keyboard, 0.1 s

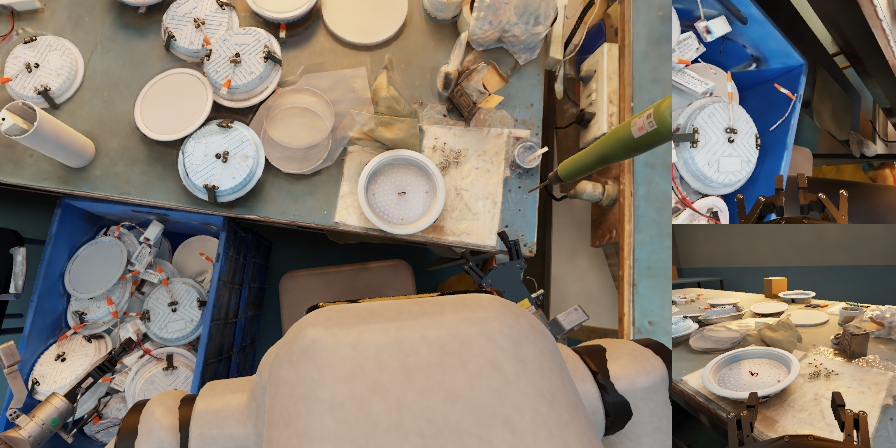R 274 690 81, -46 0 89, 89 0 46, 70. L -443 834 -108, 44 60 67, 67 -72 20, 13. Camera 778, 0 98 18, 100 0 0

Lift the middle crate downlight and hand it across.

L> a17 f6 s9 k4 q4 l3 x1
